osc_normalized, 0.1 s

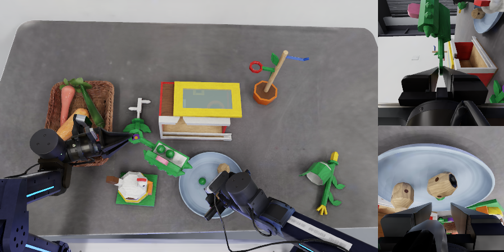R 207 -85 52, 46 48 -75, -72 69 0, 32. L 302 140 173, 28 -96 -1, 0 1 -100, 6. Camera 11 10 865, 43 -3 -90, 0 -100 4

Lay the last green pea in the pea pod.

[0.002, 0.004, -0.005, 0.000, 0.000, 0.000, 0.25, 0.000, 0.000, 0.000, 0.000, 0.000, 0.000, 1.00]
